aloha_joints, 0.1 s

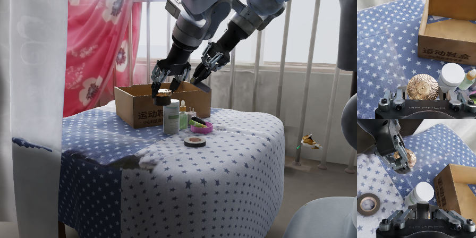R joints 26 50 -77 122 94 -41 48, 468 -10 167, 57 27 -77, 75 -55 36, 21. L joints -7 -38 56 -115 -110 31 -52, 514 99 136, 54 -22 -81, -37 -93 0, 51. Camera 38 789 298, 50 -82 -27, -85 -52 0
[-0.130, -0.668, 0.978, -2.002, -1.914, 0.534, -0.901, 0.50, 0.451, 0.864, -1.336, 2.133, 1.642, -0.712, 0.831, 0.20]

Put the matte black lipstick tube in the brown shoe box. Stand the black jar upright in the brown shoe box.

[-0.139, -0.688, 0.973, -1.977, -1.919, 0.546, -0.896, 0.38, 0.470, 0.842, -1.345, 2.128, 1.618, -0.720, 0.778, 0.10]
